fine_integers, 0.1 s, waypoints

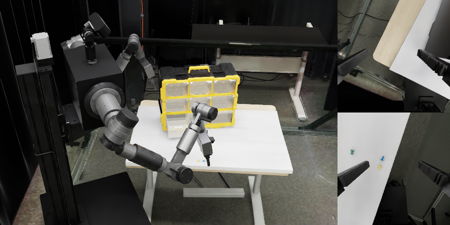R 434 -202 68, 21 6 -97, -13 -99 -9, 92. L 392 401 139, 30 1 -95, 2 -100 0, 92. Camera -256 -1453 1286, 31 76 -56, 93 -38 0
43426,-20204,6758,-30417,2123,-3231,9200,39247,40105,13871,-31016,-358,-4752,9200

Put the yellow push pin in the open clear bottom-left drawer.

43261,-16839,5474,-30641,4759,-858,9200,39248,40141,13875,-31019,-385,-4755,9200
